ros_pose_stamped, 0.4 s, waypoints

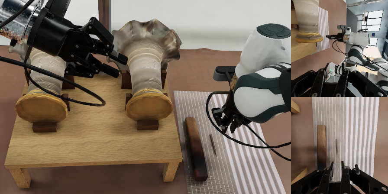R 476 -367 136, 2 -4 -100, 1 -100 4, 23. L 436 -36 411, -15 -90 -42, 0 -42 91, 36. Camera -13 -26 812, 67 -11 -74, -7 -99 9
right_pose: {position: {x: 0.4765, y: -0.3672, z: 0.1363}, orientation: {x: 1.000, y: 0.006, z: 0.011, w: 0.019}}
right_gripper: {position: 0.0229}
left_pose: {position: {x: 0.4356, y: -0.0364, z: 0.4109}, orientation: {x: 0.842, y: -0.038, z: -0.063, w: 0.535}}
left_gripper: {position: 0.0364}

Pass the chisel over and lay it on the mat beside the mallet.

right_pose: {position: {x: 0.4729, y: -0.3624, z: 0.1377}, orientation: {x: 1.000, y: 0.015, z: -0.001, w: 0.000}}
right_gripper: {position: 0.0232}
left_pose: {position: {x: 0.4356, y: -0.0362, z: 0.4110}, orientation: {x: 0.841, y: -0.038, z: -0.064, w: 0.535}}
left_gripper: {position: 0.0355}
